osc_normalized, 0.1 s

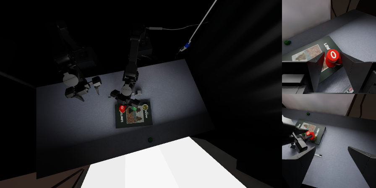R 449 -159 222, 56 12 -82, 21 -98 0, 85. L 526 -9 97, 60 -47 -64, -62 -78 -1, 42. Camera 695 75 914, -27 6 -96, 23 97 0

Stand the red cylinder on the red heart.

[0.000, 0.000, 0.000, 0.000, 0.000, 0.000, -1.00, -0.049, 0.034, 0.100, -0.001, 0.006, -0.001, -0.30]
